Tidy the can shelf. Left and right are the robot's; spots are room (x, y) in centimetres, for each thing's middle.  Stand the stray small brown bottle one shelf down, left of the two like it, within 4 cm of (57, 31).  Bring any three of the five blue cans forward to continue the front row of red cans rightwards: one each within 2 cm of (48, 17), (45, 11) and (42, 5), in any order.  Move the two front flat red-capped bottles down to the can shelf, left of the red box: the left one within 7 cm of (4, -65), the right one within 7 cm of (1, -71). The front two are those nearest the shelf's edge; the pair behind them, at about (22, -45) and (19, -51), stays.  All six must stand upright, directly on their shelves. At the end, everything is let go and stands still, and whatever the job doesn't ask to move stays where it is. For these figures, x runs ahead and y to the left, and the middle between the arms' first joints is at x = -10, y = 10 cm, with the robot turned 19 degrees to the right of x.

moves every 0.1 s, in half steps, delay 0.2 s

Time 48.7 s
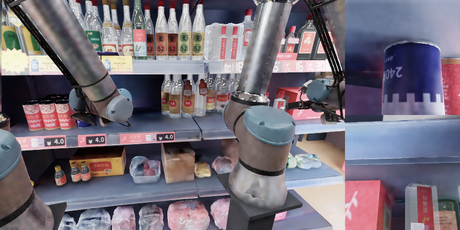C519 R647560447494542590400500494088 L394562444421530554443500418060

hold
L500500500500500500514
L500500500500500500511
L500500500500500500511
L500500500500500500511
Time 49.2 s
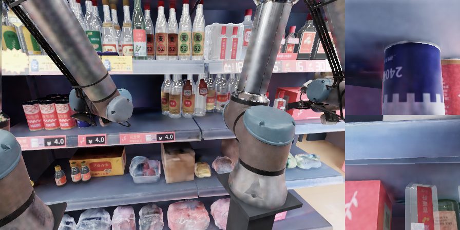C519 R647560447494542590400500494088 L394562444421530554444500417060

L509498494500500500506
L516496488
L532494478
L544492469
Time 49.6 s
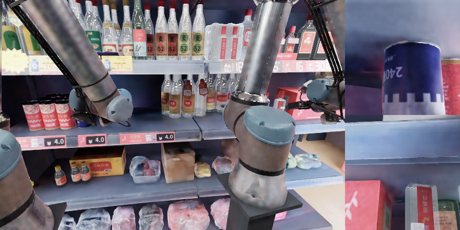C519 R647560447494542590400500494088 L394562444421530554444500417071

L554494469
L559494470500502498500
L574502493499510496500
L588508515499518494500
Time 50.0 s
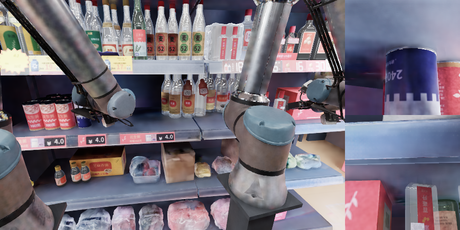C519 R647560447494542590400500494088 L399562441421531554444500417071

L589512541497524495500
L589514564497528495500
L571516576497528495500
L555514586497526497500
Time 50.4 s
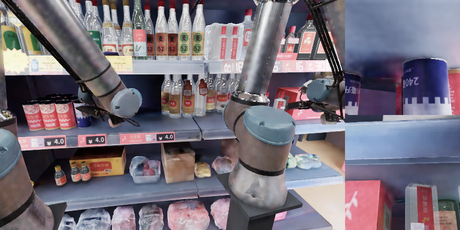C519 R647560447494542590400500494088 L408562442425532558439500421071

L535510588498526498500
L517508591498524498500
L501506592498524500500
L487506593500524500500
